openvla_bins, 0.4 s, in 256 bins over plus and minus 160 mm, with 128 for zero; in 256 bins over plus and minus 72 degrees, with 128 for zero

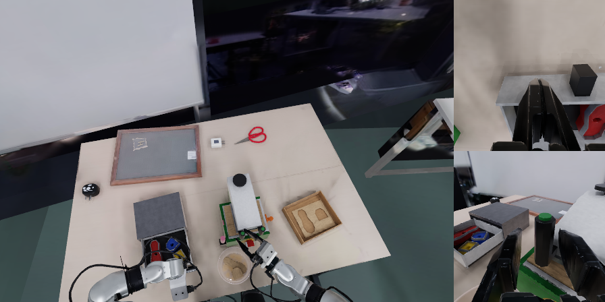R 52 281 882, -74 -58 33, 67 -64 38, 38. L -161 415 940, -2 42 91, -98 19 -11, 0. Camera 1067, 1 -50 -87

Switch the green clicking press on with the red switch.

149 148 129 122 133 122 119 121 106 141 134 128 129 0
